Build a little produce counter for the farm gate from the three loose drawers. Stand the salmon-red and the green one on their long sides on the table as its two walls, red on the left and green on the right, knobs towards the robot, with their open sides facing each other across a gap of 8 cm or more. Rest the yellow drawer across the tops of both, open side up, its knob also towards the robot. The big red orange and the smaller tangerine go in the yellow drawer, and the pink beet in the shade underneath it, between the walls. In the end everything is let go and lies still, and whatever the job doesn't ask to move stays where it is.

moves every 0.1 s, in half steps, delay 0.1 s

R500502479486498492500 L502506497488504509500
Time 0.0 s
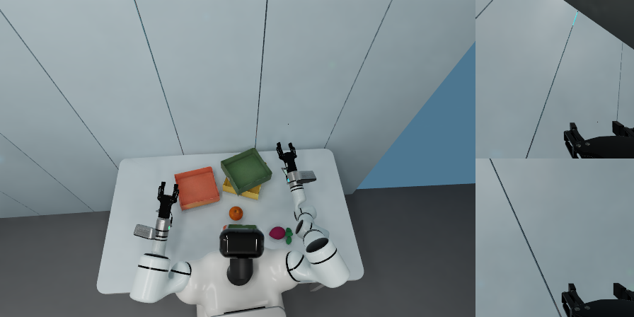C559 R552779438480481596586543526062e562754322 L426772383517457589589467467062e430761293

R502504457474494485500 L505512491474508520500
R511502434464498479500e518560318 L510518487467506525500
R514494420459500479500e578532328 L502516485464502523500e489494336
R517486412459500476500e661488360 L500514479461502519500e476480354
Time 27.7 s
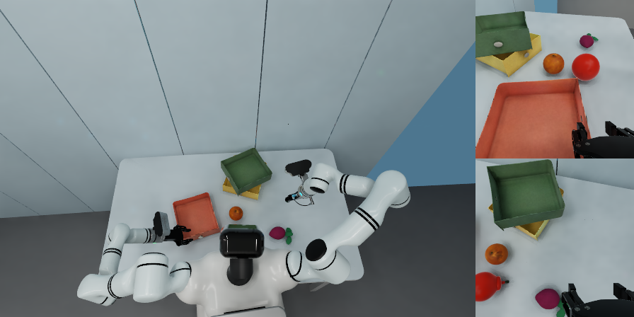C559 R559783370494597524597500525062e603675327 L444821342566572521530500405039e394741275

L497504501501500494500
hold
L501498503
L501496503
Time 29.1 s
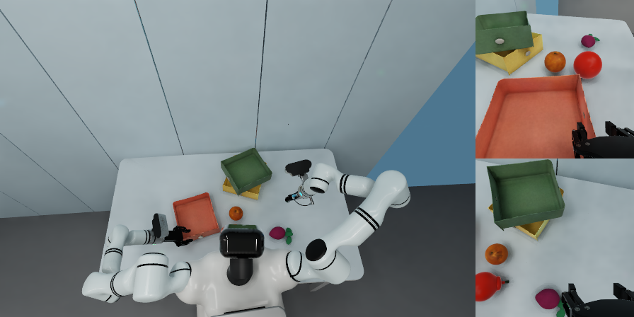C559 R559783370494597524597500525062e603675327 L443825342568570522531500405039e396744277

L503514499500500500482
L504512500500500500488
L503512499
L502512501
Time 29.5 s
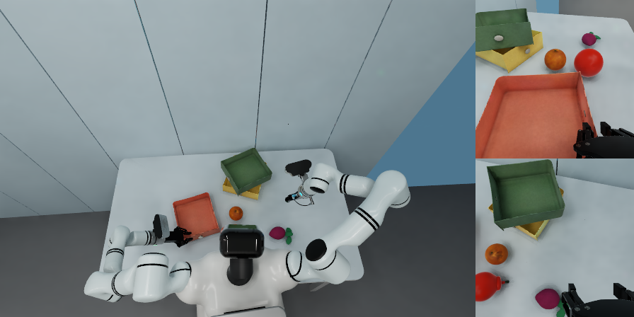C559 R559783370494597524597500525062e603675327 L444827342568570522531500405022e397745278

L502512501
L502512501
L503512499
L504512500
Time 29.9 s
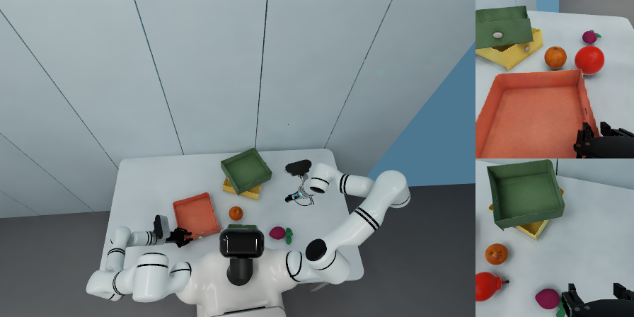C559 R559783370494597524597500525062e603675327 L444830342568570522531500405021e398746278

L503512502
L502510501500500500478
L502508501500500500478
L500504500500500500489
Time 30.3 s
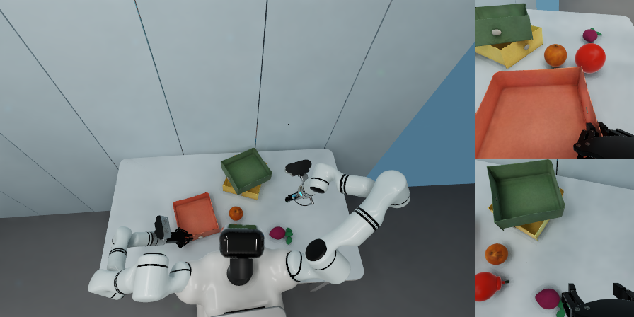C559 R559783370494597524597500525062e603675327 L444832343568570522531500405006e399747279

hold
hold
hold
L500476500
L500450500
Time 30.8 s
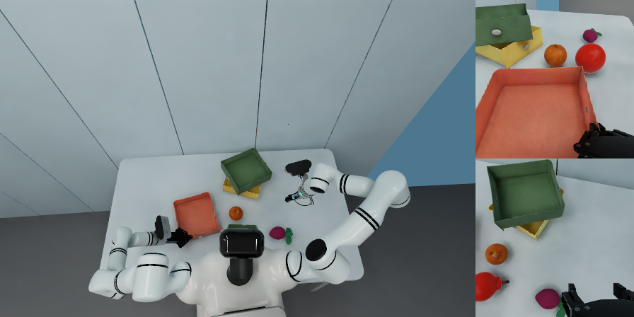C559 R559783370494597524597500525062e603675327 L445831343568570522531500405002e398746279

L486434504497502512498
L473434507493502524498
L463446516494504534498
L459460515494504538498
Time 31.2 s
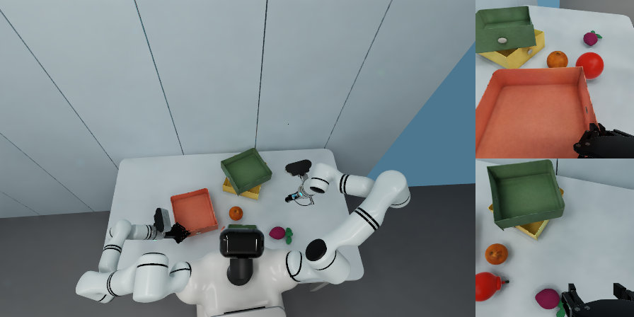C559 R559783370494597524597500525062e603675327 L442819344561577519531499405002e392739278

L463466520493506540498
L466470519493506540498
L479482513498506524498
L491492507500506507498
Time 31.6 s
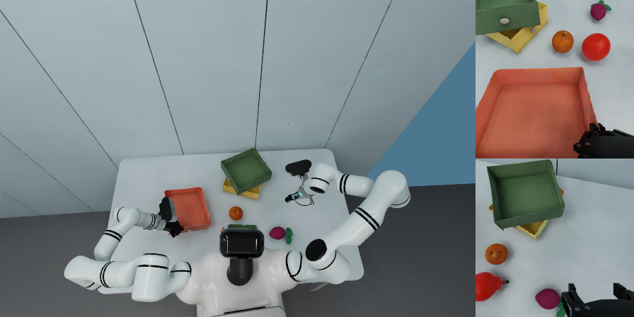C559 R559783370494597524597500525062e603675327 L436813347540591513530501405002e386730285

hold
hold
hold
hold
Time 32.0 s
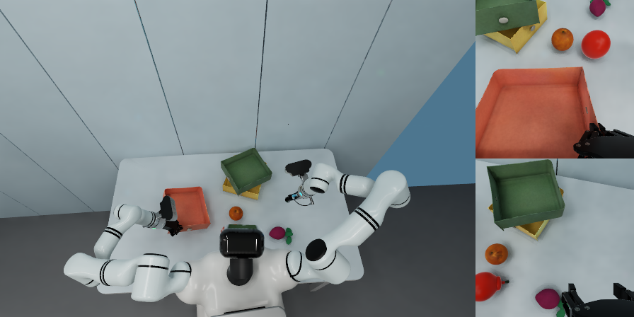C559 R559783370494597524597500525062e603675327 L435813347538592512529501404002e386729288

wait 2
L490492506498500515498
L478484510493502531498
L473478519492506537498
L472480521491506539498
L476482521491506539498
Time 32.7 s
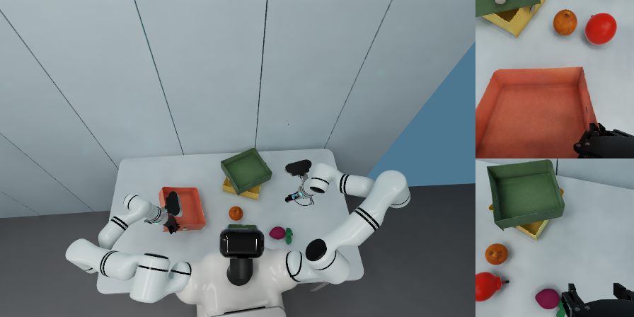C559 R559783370494597524597500525062e603675327 L431810348519598506529500404002e386725298

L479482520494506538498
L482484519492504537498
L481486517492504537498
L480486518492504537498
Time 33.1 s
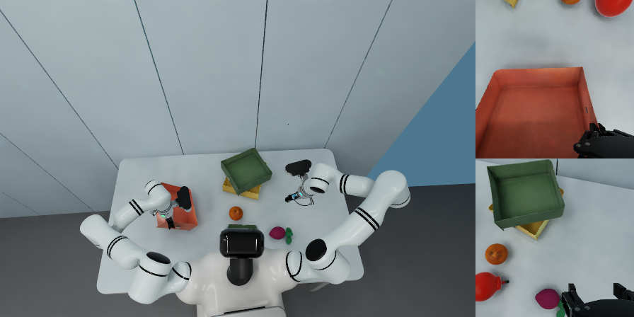C559 R559783370494597524597500525062e603675327 L425807351492600499527501404002e393722315

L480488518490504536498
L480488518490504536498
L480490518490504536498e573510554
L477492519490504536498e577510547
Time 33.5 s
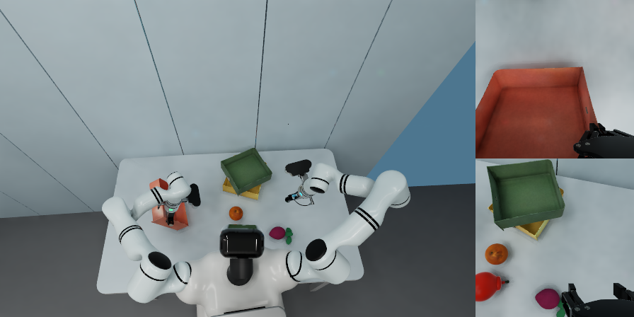C559 R559783370494597524597500525062e603675327 L420805354466594492525501403002e406721329

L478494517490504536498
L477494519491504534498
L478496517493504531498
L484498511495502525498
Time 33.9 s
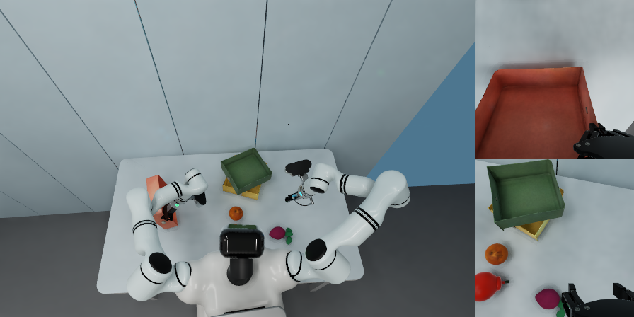C559 R559783370494597524597500525062e603675327 L414804357444582487523500403002e420723336

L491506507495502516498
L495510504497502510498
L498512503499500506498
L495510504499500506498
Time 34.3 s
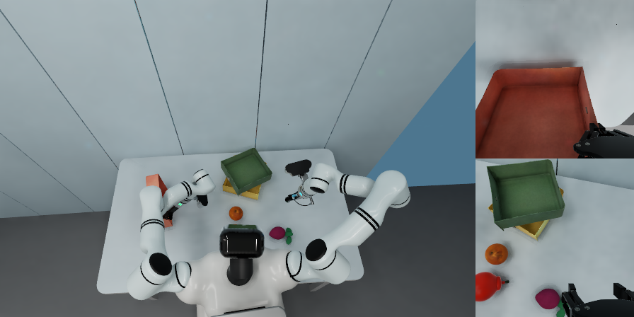C559 R559783370494597524597500525062e603675327 L412805358435575485522499402002e428725338

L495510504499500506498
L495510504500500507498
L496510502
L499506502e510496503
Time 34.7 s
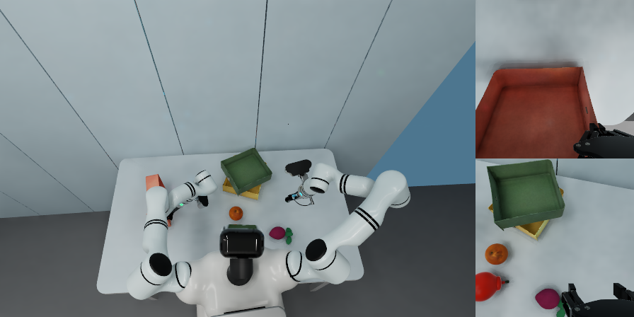C559 R559783370494597524597500525062e603675327 L411807359433572485522500402002e432726338

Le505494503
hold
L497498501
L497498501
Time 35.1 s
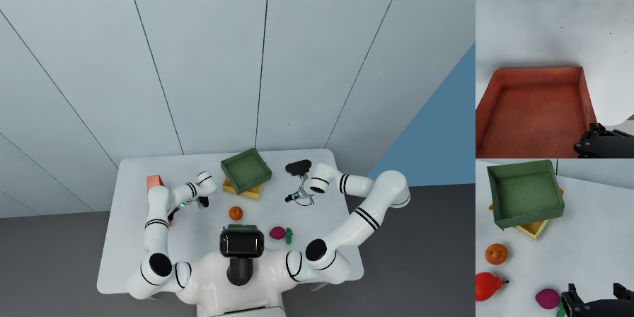C559 R559783370494597524597500525062e603675327 L411808359432572485521500402002e433726338

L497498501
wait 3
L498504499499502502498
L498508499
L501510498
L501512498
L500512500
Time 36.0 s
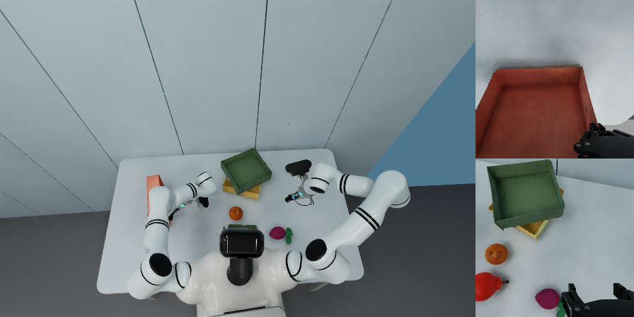C559 R559783370494597524597500525062e603675327 L411809359431571485521500402002e433727338

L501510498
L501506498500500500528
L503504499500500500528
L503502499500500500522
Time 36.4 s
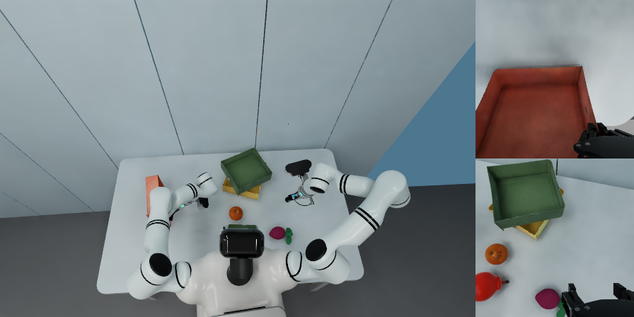C559 R559783370494597524597500525062e603675327 L410810359431571485521500402016e434727338

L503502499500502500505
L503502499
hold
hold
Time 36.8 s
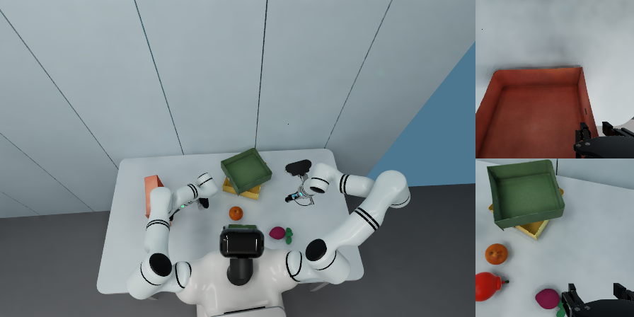C559 R559783370494597524597500525062e603675327 L411810359431571486521501402029e434727338

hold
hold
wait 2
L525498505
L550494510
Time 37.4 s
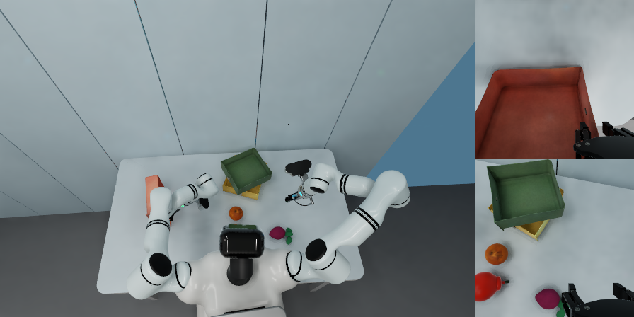C559 R559783370494597524597500525062e603675327 L411810359431571485521501402029e435727338

L571492514500502496500
L574492513
L574498504502500489500
L577506499504502481500
